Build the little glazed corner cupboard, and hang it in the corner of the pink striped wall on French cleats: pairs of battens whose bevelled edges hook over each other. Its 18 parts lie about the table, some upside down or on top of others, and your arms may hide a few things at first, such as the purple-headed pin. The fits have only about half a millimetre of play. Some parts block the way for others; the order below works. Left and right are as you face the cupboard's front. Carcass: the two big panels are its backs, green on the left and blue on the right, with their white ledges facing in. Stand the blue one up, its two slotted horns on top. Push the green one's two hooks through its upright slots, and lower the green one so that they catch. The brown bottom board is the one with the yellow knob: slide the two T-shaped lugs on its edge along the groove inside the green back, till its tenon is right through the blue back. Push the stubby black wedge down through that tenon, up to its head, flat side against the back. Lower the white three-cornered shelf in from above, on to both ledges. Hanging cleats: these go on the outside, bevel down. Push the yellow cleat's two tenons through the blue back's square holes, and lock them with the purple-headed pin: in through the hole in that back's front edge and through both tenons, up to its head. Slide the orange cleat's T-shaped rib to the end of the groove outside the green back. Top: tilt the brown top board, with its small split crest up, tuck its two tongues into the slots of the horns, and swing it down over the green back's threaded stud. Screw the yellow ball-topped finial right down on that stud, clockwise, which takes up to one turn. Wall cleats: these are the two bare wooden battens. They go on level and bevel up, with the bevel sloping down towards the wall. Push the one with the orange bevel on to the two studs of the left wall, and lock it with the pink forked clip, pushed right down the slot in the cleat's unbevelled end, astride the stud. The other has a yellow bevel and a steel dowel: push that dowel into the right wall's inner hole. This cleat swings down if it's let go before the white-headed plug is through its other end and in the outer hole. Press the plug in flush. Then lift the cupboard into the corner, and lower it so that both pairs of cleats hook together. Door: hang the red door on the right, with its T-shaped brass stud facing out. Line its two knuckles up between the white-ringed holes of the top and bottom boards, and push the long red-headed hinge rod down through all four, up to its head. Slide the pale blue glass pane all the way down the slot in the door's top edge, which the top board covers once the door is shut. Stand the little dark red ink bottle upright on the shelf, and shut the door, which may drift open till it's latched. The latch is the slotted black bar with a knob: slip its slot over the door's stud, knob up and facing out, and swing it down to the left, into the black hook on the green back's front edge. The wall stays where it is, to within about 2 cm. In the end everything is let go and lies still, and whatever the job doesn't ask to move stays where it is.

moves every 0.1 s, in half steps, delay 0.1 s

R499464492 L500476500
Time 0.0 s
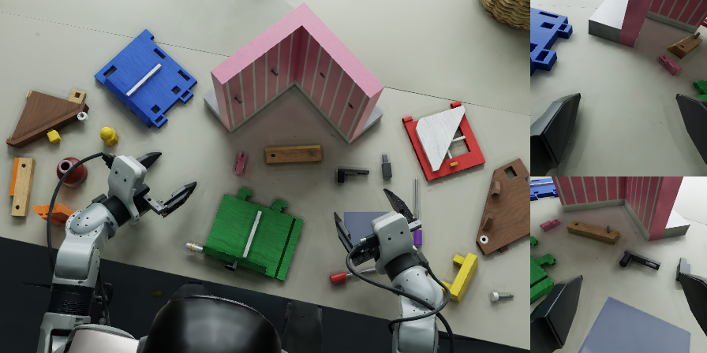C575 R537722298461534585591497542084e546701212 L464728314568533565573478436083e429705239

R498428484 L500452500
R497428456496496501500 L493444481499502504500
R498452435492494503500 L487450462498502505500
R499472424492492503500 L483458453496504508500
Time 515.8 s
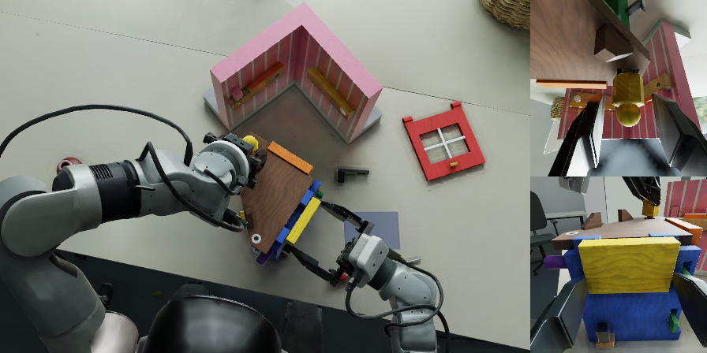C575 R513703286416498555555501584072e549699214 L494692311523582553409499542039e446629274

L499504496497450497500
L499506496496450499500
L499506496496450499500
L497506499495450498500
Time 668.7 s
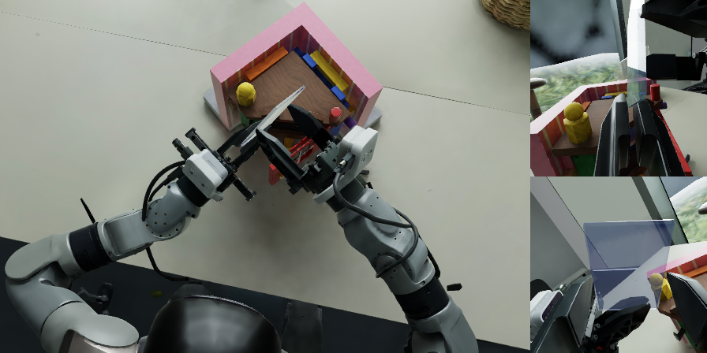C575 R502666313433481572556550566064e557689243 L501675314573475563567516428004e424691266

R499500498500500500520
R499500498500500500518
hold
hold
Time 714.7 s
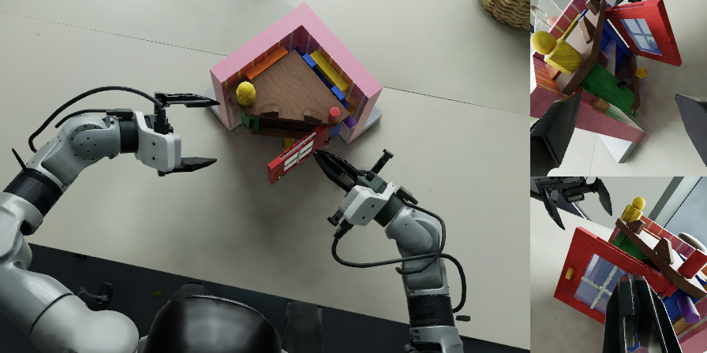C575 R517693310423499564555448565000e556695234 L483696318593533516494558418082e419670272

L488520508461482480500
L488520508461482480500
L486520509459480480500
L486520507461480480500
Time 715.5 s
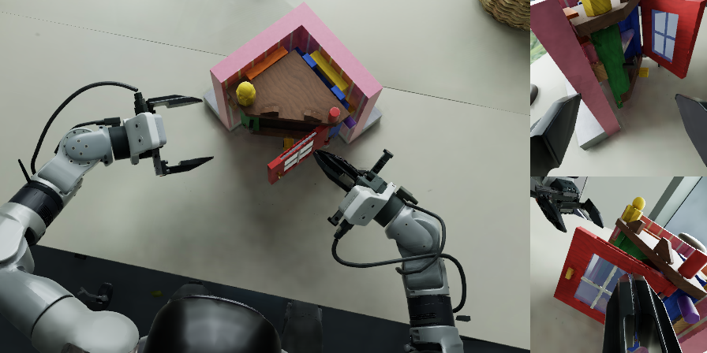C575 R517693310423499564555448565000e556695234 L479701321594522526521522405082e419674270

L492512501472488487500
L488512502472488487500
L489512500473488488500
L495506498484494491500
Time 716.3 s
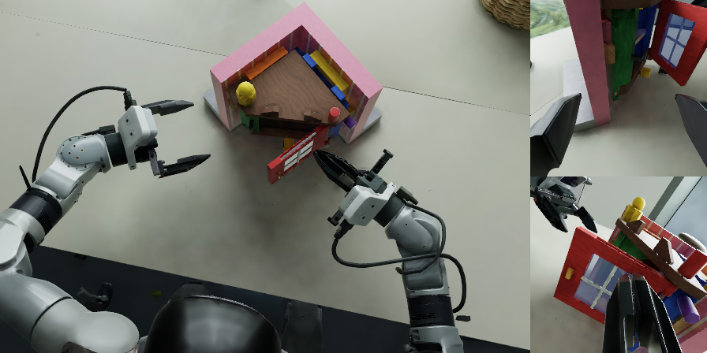C575 R517693310423499564555448565000e556695234 L476703322593519531532500405082e418675269

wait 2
R496500506
R491500512
R487500517500504500500
R486504520499510498500
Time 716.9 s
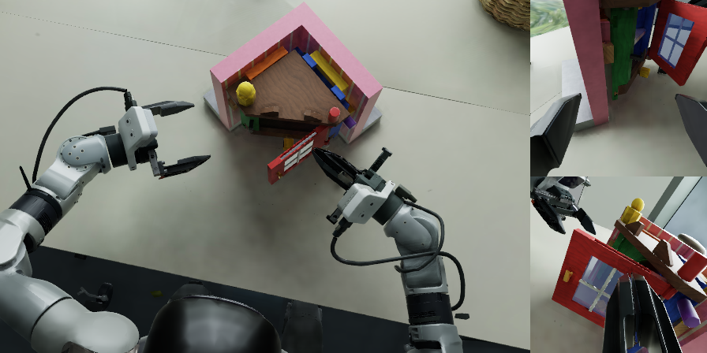C575 R517693311423498564556449565000e555695234 L477703322593519531532500405082e418675269

R485504518499516498500
R484500516502520499500
R488500513500522500500
R488502513500522500500
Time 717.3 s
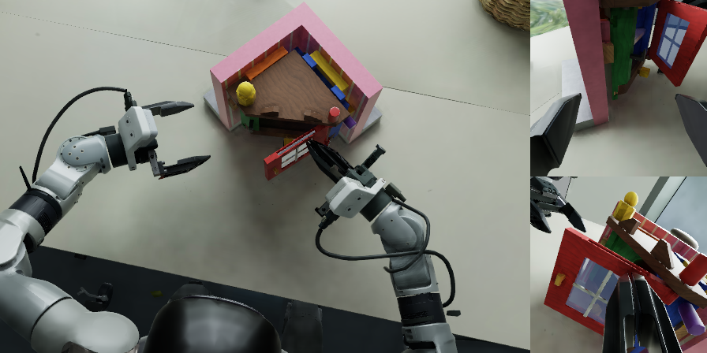C575 R515693315432498573563449558000e554696234 L476703322593519531532500405082e418675269

R490502514500522500500
R490502514502522499500
R492502513499522498500
R492502513499522498500
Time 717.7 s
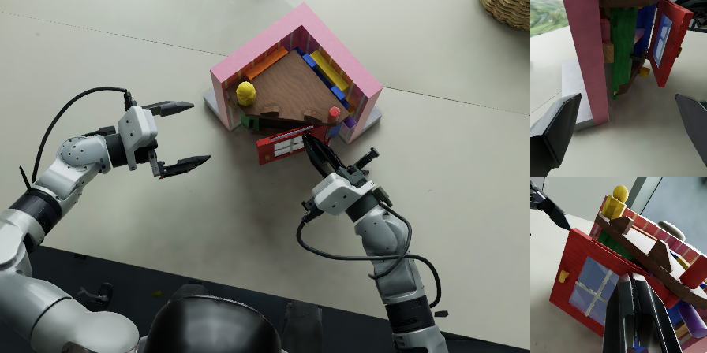C575 R514693317441498580570450550000e552698233 L476703322593519531532500405082e418675269

R492502513499522498500
R495502515502524499500
R496502512501520497500
R495502510501516497500
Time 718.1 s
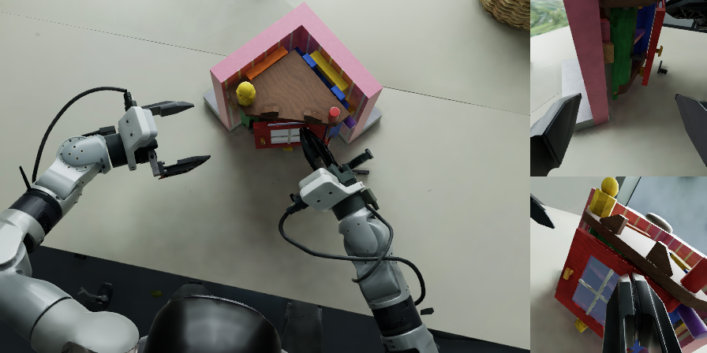C575 R513693319452498588576450540000e550700234 L476703322593519531532500405082e418675269

R496502508499514498500
R494500508502512499500
R496498506501508497500
R496496506
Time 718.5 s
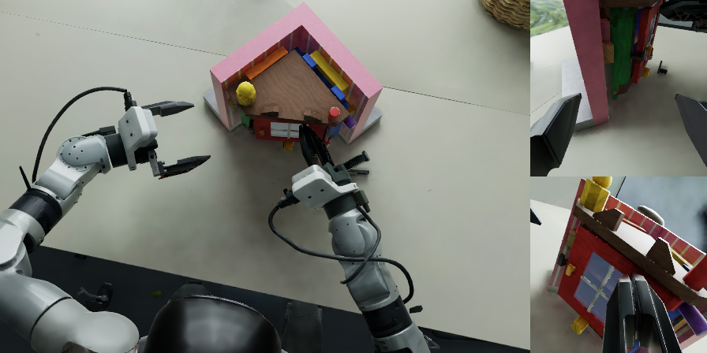C575 R513694321460499592580450534000e548701234 L476703322593519531532500405082e418675269

R495496504
R494496502
R494496502
R494496502
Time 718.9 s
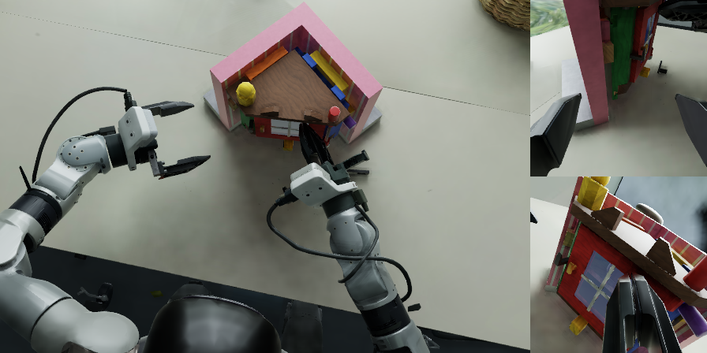C575 R513694321461499592580450533000e548701235 L476703322593519531532500405082e418675269

R494496502
R496496501
hold
hold
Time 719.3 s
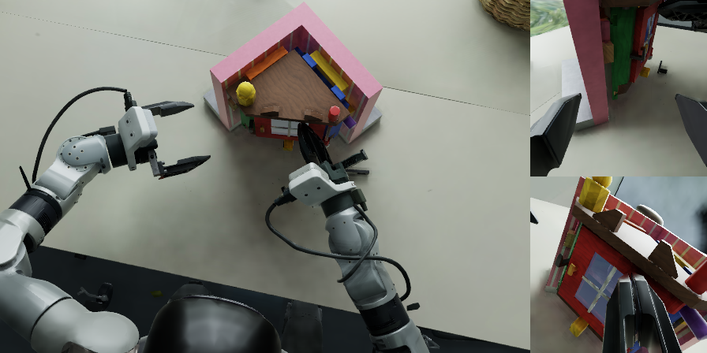C575 R513694321461499592579449533000e548701235 L476703322593519531532500405082e418675269

hold
R504498492
R505500485
R508500480
R510502481
R510502481
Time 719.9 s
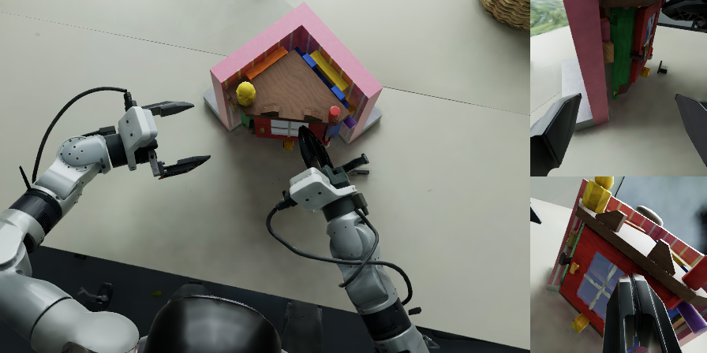C575 R513693319460498592579448533000e549701233 L476703322593519531532500405082e418675269

R510500481
R509502484
R507502489
R504502494
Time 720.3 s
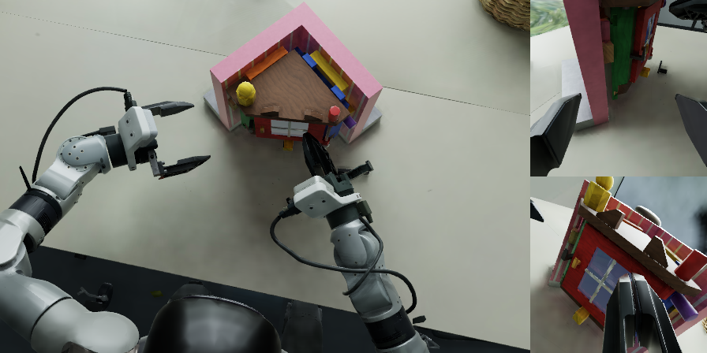C575 R514693317461498592579448533000e549701231 L476703322593519531532500405082e418675269

R503502497
R505504496
R505506496
R505506496
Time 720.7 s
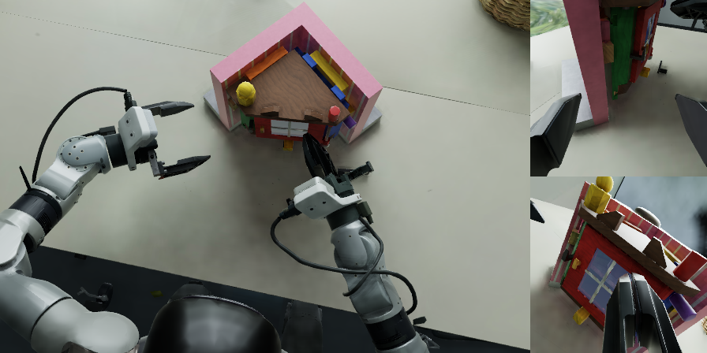C575 R515693317461498592579448533000e549701230 L476703322593519531532500405082e418675269

R501504497
hold
hold
R503506497499494485520
R505512496501486472520
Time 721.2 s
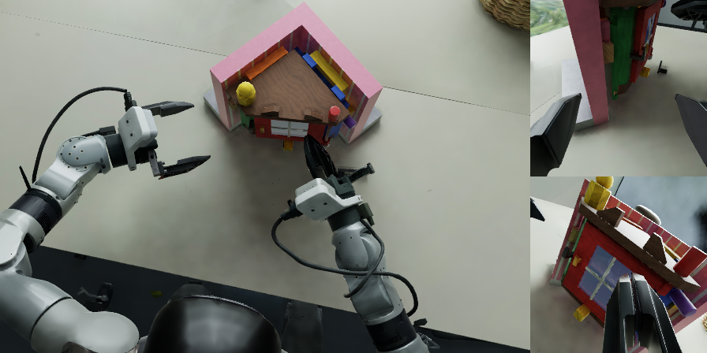C575 R515694316460499592578448533002e550700230 L476703322593519531532500405082e418675269

R507516495501482461515
R507518495501482460500
R506522494501482460500
R508522493501480460500
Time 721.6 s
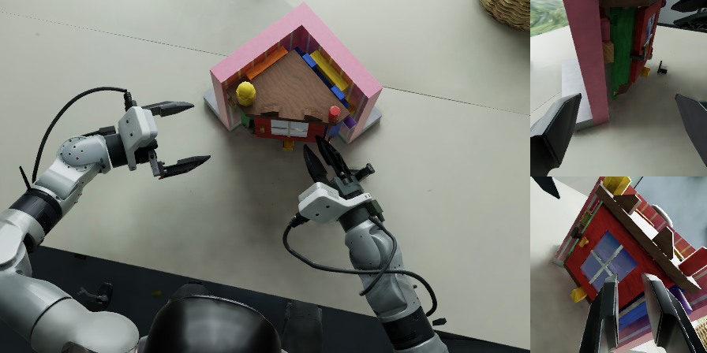C575 R517697315451510587560431541019e556695230 L476703322593519531532500405082e418675269

R509522495501480460500
R509522495500482458500
R509522495500482458500
R511522496500482458500
